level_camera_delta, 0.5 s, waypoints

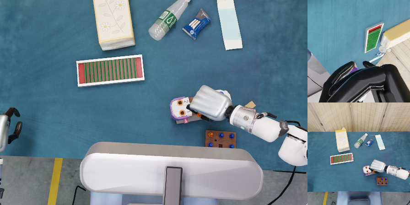R 145 956 142, -25 88 -40, -84 0 54, 14, tips -20 105 107, -41 118 136, -43 79 92, -54 79 74, -68 84 61. L -414 931 125, 62 67 40, -6 -47 88, 15, tips 28 98 113, 53 114 133, 49 78 87, 63 78 74, 72 83 55. Camera 1117, 0 98 19, 100 0 0

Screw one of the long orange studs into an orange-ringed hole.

R454510539500488500486t500500500 L499500500499501501503t499501499r500500500
